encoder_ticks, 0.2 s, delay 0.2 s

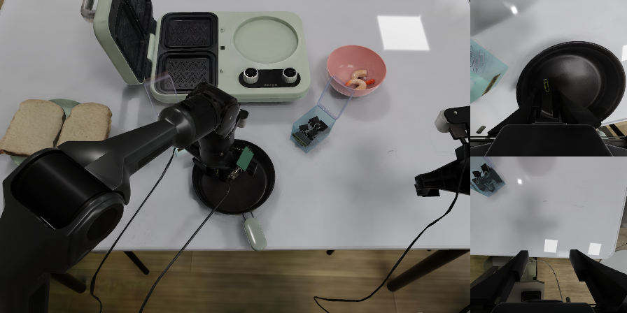R joints -12 73 -51 0 58 -16, 251 -337 141, 22 -6 -97, 8 -99 8, 70. L joints -39 123 -90 -1 62 -13, 333 45 20, -2 2 -100, -38 -93 -1, 14. Camera 17 10 680, 47 0 -88, -1 -100 0
1906,2876,1471,2050,2710,1861,70,1609,3448,1025,2033,2749,1898,14

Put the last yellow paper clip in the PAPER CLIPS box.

1906,2876,1471,2050,2710,1861,70,1607,3446,1040,2032,2727,1891,14
